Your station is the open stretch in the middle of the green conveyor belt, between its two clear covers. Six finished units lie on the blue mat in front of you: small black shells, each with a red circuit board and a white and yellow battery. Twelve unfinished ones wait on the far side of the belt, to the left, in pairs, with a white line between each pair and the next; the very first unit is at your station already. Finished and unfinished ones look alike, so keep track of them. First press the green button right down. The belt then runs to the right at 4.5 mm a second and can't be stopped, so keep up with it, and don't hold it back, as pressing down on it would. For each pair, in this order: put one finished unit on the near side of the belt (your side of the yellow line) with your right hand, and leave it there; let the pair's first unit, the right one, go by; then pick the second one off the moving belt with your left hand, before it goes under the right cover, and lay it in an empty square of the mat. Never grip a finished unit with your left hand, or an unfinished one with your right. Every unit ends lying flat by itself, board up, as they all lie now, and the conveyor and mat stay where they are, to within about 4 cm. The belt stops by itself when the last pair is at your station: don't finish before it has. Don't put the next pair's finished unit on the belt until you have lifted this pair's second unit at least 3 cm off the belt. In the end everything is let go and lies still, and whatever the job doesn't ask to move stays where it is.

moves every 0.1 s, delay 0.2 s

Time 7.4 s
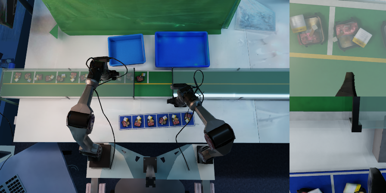C576 R546794304503600495600497500015 L448779347506599516599493509056

R462490484503495500505
R472491489502497500500
R472495489502496500507
R469498488501495499507
R462500485501493500500
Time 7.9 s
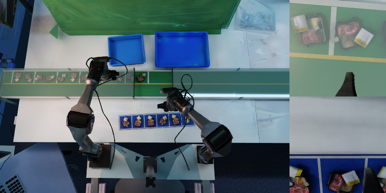C576 R532793298502600497600498506029 L448779347506599516599493509056

R472499490502495500500
R471499490502495500508
R466499490502495500508
R459499487502493500500
R471498491502495500500
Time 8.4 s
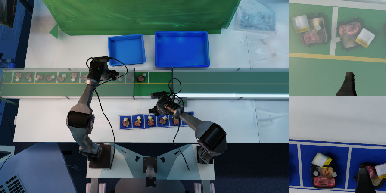C576 R521794294503600497599498513038 L448779347506599516599493509056

R471498490502495501507
R468498489502494500507
R460499486502492501500
R471498490502494500500
R472498489501495500507
